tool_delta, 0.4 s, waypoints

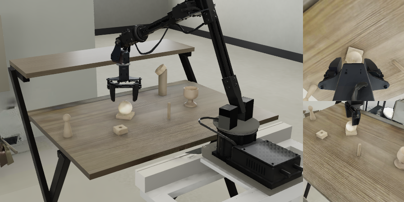R -77 391 1109, 0 100 -2, 100 0 5, 56. Camera 454, 0 34 94, 100 -1 0

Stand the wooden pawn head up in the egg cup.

R404394457502501483483
